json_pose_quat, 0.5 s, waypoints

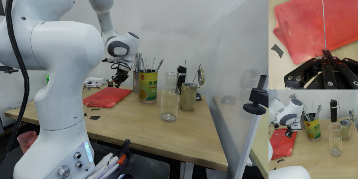R 526 170 123, 12 44 -89, 96 -27 0, 4. Camera -218 -335 386, 85 43 -31, 45 -89 0
{"arm": {"position": [0.526, 0.170, 0.123], "rotation": [0.143, -0.776, -0.585, -0.188], "gripper": 0.004}}

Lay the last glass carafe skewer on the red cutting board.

{"arm": {"position": [0.531, 0.173, 0.062], "rotation": [0.149, -0.776, -0.580, -0.198], "gripper": 0.000}}
